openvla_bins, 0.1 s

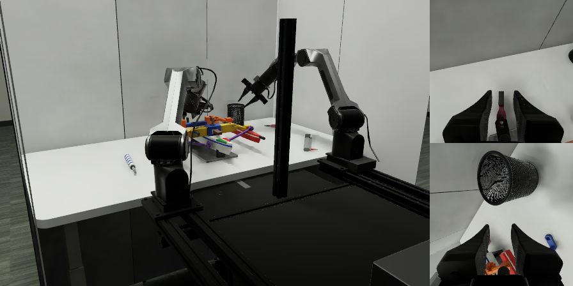R 128 -181 1674, -65 64 40, 71 71 2, 28. L -111 -112 1556, -19 45 87, 96 -8 25, 28. Camera 453, -1 -96 -29

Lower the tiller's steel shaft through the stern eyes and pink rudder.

140 130 136 143 113 110 71 128 128 128 128 128 128 74
